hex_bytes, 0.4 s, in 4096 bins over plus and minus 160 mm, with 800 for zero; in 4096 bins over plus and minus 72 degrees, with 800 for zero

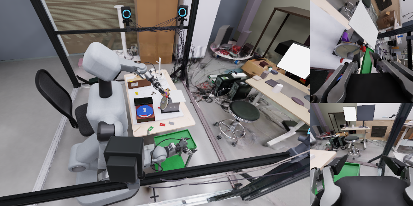R 300 966 526, 89 28 36, 37 0 -93, 100. L 87 859 984, 66 65 -38, 42 -73 -54, 26. Camera 1070, 1 71 71, 100 -1 0

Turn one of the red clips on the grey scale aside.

80080080080080080000081E82A94E81A7FA81CBF5
